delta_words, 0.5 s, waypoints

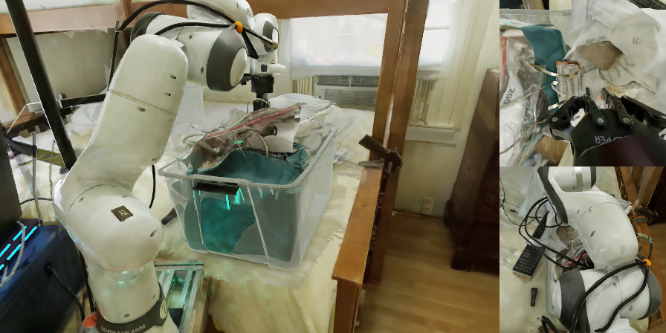R 17 366 992, -8 96 -28, 25 29 92, 31. Camera 657, -3 46 89, 100 6 0

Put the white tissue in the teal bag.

R left 26 up 70 near 6 tipaway 2 ccw 8 tipright 1 close 30
